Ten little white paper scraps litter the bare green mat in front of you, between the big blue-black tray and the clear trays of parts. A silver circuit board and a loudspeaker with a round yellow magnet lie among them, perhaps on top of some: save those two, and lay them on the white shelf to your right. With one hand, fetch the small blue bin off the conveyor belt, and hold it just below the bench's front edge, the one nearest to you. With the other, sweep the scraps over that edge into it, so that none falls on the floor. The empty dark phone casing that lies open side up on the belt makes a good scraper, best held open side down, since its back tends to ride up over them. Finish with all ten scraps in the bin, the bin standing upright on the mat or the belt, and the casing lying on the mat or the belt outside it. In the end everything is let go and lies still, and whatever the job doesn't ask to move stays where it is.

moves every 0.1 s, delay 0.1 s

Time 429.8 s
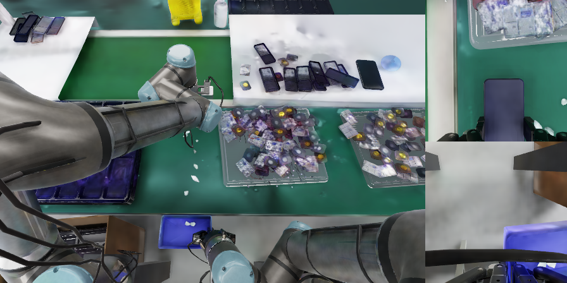C563 R499697267485592535401483501007 L481689370500600500499500400052

L501506502
L501503501
hold
hold
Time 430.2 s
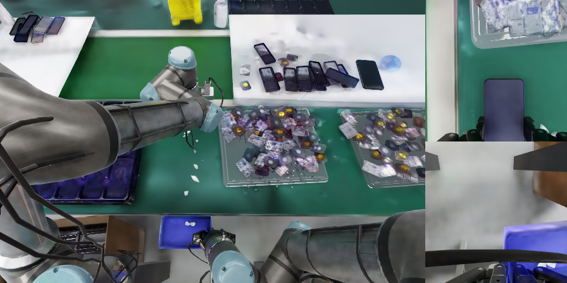C563 R499697267485592535401483501007 L481690371500600500499500400052

hold
hold
L500500493498500500514
L500499487495500500500
L500499481495500500500
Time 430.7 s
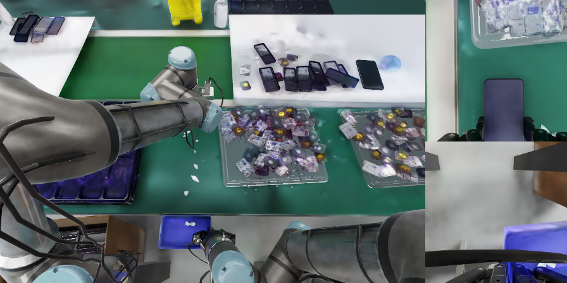C563 R499697267485592535401483501007 L481690371500600500499500400052

L500499476496500500500
L500498474498500500496
L500498473499500500488
L500498473500500500488
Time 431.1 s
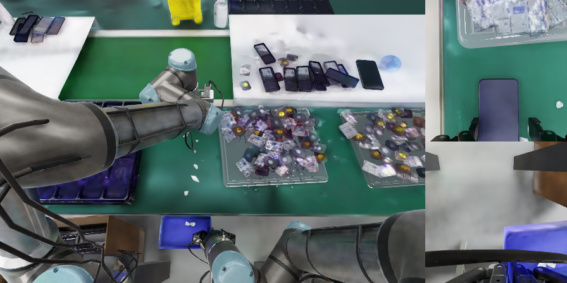C563 R499697267485592535401483501007 L481690365500600496499496400066

L500498473500500500488
L500499473
L500499474
L500499474
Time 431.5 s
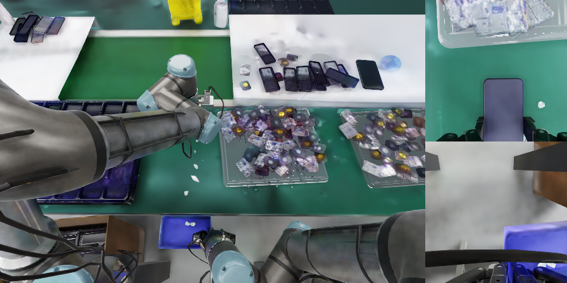C563 R499697267485592535401483501007 L481690359500600496499496400054

L500498474
L500498473
L500498473
L500499473
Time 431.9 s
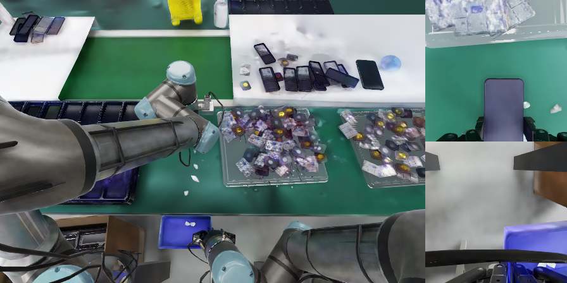C563 R499697267485592535401483501007 L481690353500600496499496400054

L500499473
L500499473
L500499473
L500499473
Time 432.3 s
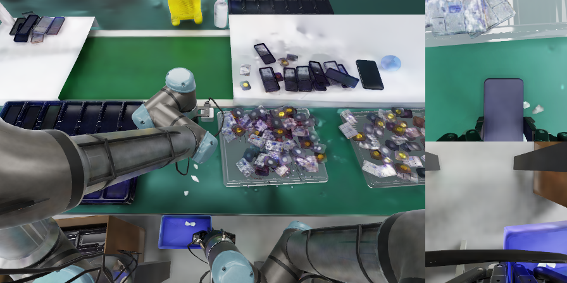C563 R499697267485592535401483501007 L481690346500600496499496400054

L500499473
L500499473
L500499473
L500499473
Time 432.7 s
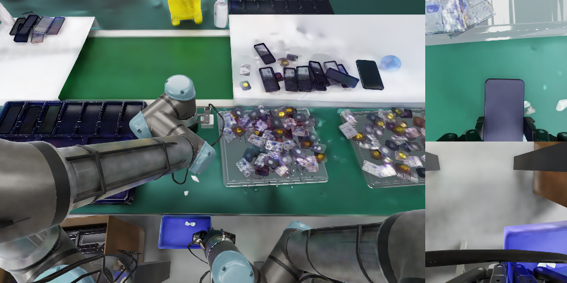C563 R499697267485592535401483501007 L481690340500600496499496400054

L500499473
L500499474
L500499474
L500499474
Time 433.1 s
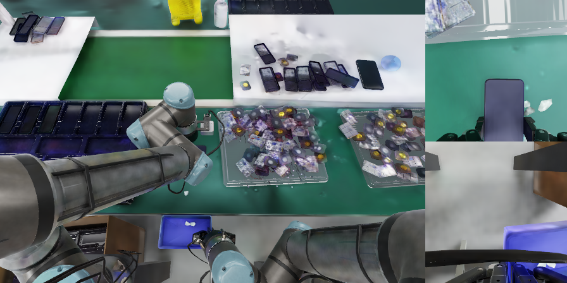C563 R499697267485592535401483501007 L481690334500600496499496400054

L500499473
L500499473
L500499473
L499499473
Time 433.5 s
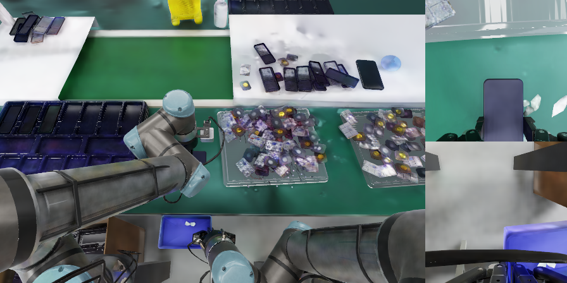C563 R499697267485592535401483501007 L481690328500600496499496400054

L499499473
L499499473
L500499473
L500499473
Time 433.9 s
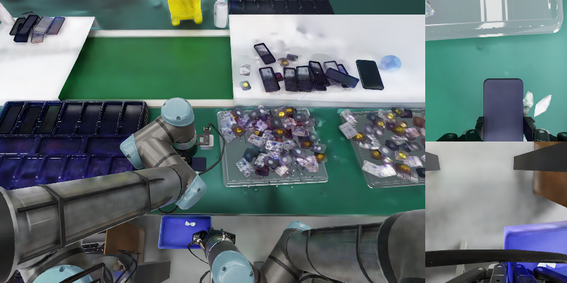C563 R499697267485592535401483501007 L480690321500600496499496400054

L500499473
L500499473
L499499473
L499499474
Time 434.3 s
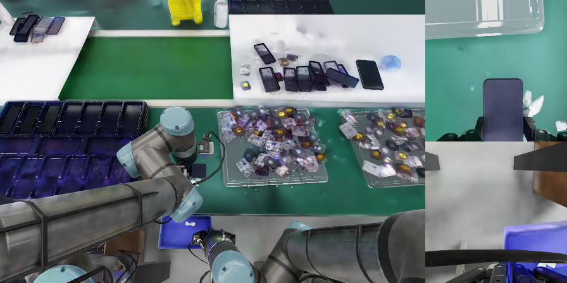C563 R499697267485592535401483501007 L480690315500600496499496400054

L499499474
L499499474
L500499473
L500499473
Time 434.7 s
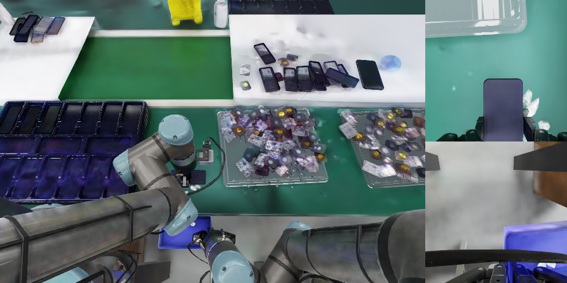C563 R499697267485592535401483501007 L480690309500600496499496400054

L500500473
L499500474
L499500475
L499500481
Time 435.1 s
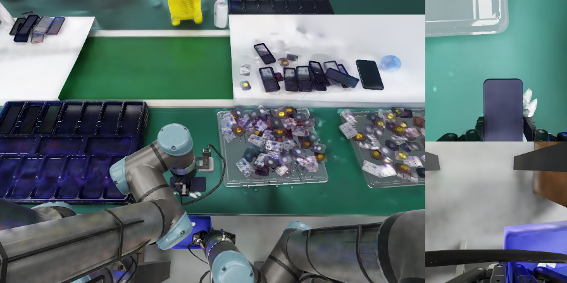C563 R499697267485592535401483501007 L480690303500600496499496400054

L500499487
L500499492
L500499496
L499500497
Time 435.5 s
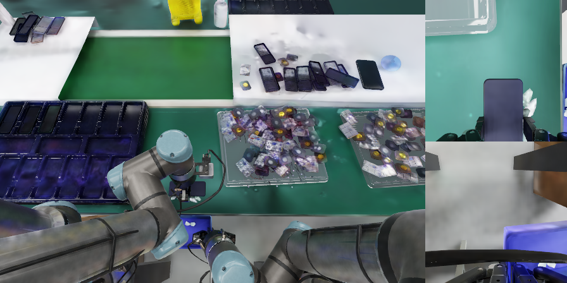C563 R499697267485592535401483501007 L480690300500600496499496400054

L499500498
hold
L500500493
L500500488
